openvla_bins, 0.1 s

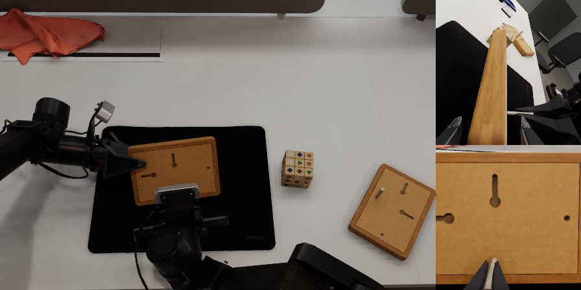R -78 103 873, -16 -62 76, 99 -12 11, 6. L -154 27 876, 98 12 19, 15 30 -94, 49. Camera 857, 3 -50 -87

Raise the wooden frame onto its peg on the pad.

128 128 128 128 128 128 0 128 129 129 127 127 128 14
